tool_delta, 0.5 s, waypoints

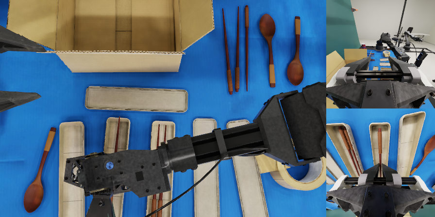R -92 645 3, -4 100 0, -100 -4 8, 4. L -166 383 134, 100 1 -2, -2 -3 -100, 61. Camera 681, 2 98 21, 100 -2 0

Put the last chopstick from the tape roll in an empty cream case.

R506496515501499499515 L500500500500500500500
